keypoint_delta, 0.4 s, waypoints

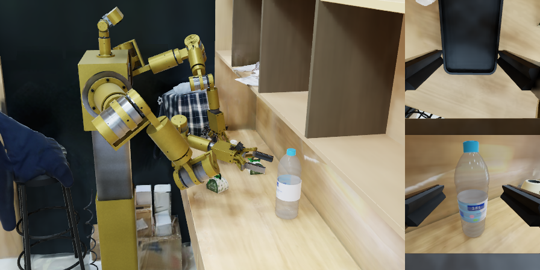R 249 672 1514, 91 14 -40, -41 3 -91, 90. L 90 825 1993, 14 98 11, 50 2 -87, 86. Camera 868, 0 34 94, 100 0 0

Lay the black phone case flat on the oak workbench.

R500500500502500504498501496 L454512378505498510499502490
